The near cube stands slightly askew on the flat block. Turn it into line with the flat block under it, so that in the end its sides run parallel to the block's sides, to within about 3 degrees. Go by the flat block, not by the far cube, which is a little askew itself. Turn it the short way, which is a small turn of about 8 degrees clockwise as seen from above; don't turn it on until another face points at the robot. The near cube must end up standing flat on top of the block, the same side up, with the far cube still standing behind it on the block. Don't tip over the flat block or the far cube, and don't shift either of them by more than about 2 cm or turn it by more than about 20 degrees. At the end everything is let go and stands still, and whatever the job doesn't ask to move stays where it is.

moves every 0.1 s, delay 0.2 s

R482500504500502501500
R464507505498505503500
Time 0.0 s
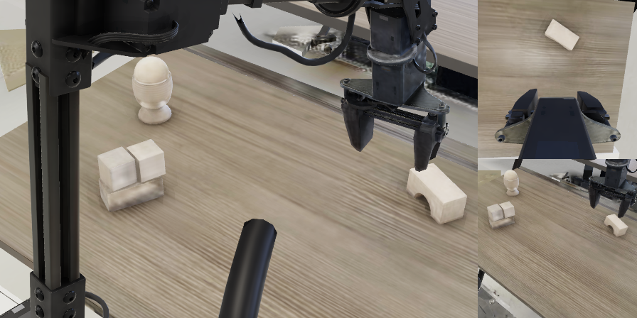C537 R538603388513599503419509559056

R445506511498505503500
R435506515498504503500
R431507516498504503500
R430508515498503503500
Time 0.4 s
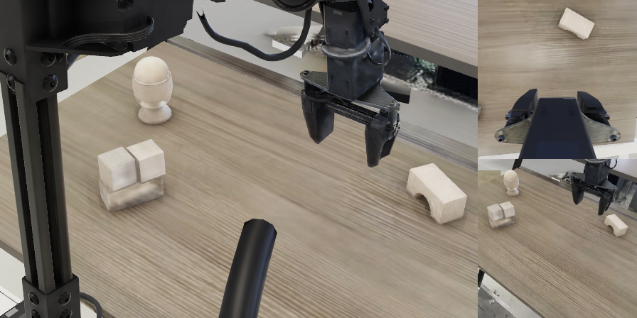C537 R525603391511599503426506567056

R429510514498503504500
R429511513498503504500
R429514513497503503500
R429516512497503503500
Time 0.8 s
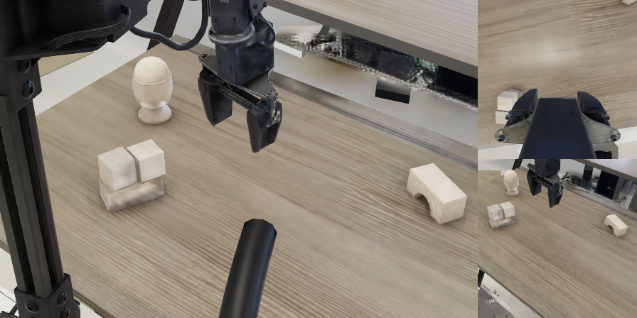C537 R500604399506600503434502575056

R437523509497502502500
R445528508497502502500
R467521503497500501500
R486513498497498500500
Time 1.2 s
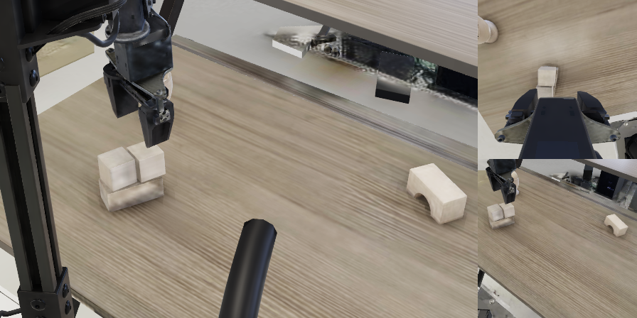C537 R474609405500600503443498582056

R497508498
R499507498
R499507498
R499508498
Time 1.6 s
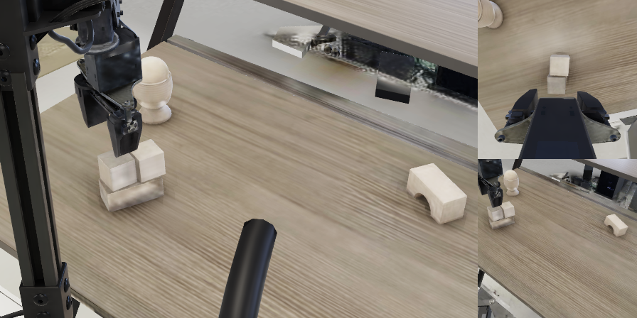C537 R470610405500600502441498581056

R499507498
R499507498
R499507498
R499507498
R499507498
R499507498
R499505498
R500503499
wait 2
